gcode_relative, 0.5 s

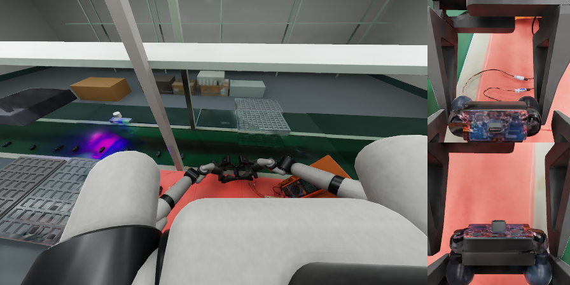R 408 -78 86, 1 72 -69, 100 0 2, 64. L 405 -56 94, -1 -95 -32, -100 1 0, 71. Base. Camera 62 61 694, 69 0 -72, 0 -100 0

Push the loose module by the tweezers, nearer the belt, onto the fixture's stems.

T1 G91 G1 X-0.1 Y3.5 Z1.6 A0.4 B-0.3 C-0.1 S22.8
T2 G91 G1 X-0.8 Y52.3 Z30.1 A5.3 B0.8 C2.2 S71.7
